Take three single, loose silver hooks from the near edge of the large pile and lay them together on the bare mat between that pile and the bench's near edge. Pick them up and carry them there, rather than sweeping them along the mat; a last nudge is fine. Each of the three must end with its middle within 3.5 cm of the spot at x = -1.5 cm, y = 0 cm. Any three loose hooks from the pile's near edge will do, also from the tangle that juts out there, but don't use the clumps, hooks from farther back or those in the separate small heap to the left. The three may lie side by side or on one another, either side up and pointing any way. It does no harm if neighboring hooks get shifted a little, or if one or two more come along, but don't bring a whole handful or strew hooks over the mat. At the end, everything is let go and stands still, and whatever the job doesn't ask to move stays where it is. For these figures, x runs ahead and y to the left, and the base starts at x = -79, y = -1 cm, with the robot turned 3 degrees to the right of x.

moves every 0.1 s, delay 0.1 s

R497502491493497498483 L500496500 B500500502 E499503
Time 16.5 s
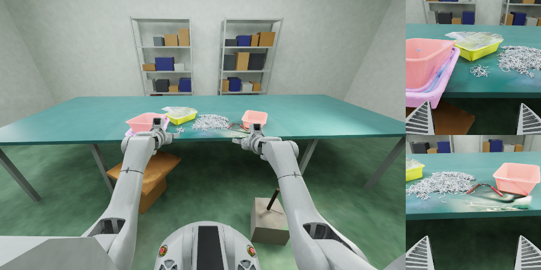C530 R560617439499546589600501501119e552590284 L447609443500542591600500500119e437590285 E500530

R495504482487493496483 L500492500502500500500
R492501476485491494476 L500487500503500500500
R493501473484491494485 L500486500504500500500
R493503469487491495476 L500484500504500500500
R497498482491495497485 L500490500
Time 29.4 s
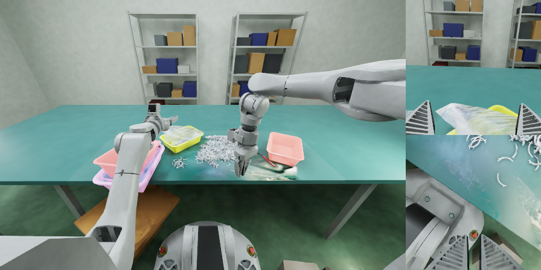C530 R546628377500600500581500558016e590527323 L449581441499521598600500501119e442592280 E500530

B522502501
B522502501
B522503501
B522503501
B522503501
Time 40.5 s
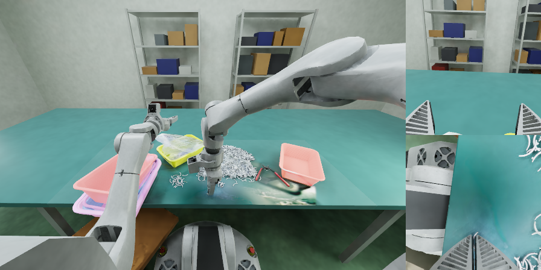C530 R509642363500600501485499599003e569517326 L449580442501521598600500499119e438591281 E500530

R502505497
R503504497
R503503498
R503503498
R502502498
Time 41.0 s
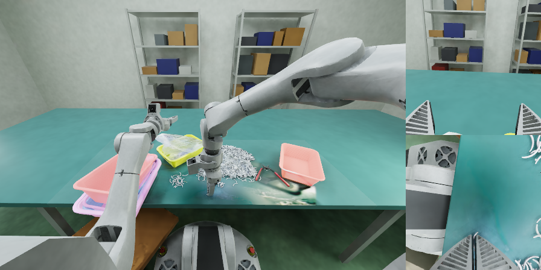C530 R509643363500600500484500599003e569518326 L449580442501521598600500499119e438591281 E500530

R501502499
hold
hold
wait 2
R500499500500500500516
R500498500500500500516
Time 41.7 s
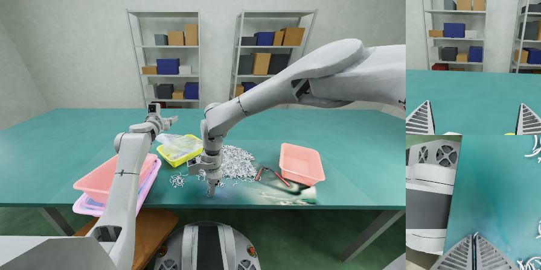C530 R509644362500600500484500599005e569517326 L449580442501521598600500499119e438591281 E500530

R507491504500492500510
R513484507500484500500
R521482514500482501500
R527484518500483501500
R521489514500489501500
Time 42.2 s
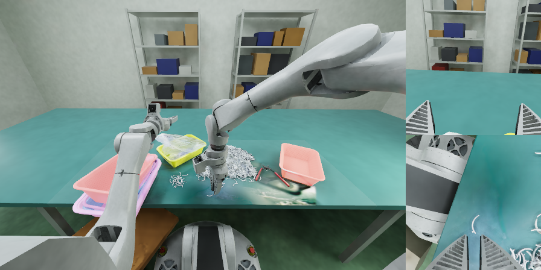C530 R518639366501600499461501592017e575512325 L449580442501521598600500499119e438591281 E500530

R520491514500489501500
R526493517501486500500
R521493515501489500500
R521495514500489501500e517502496
R526497516500486501500e519506495
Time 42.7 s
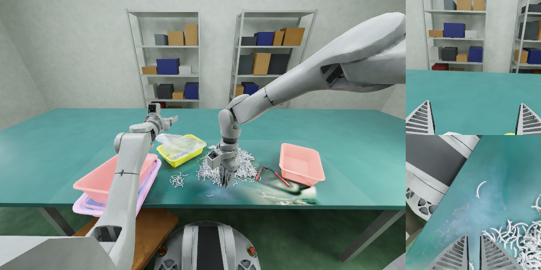C530 R529636373500600500442500581017e582509323 L449580442501521598600500499119e438591281 E500530

R523500512500489501500
R517504509500490500500
R515507508500489500500
R514508506499490500500
R509505504499493501500
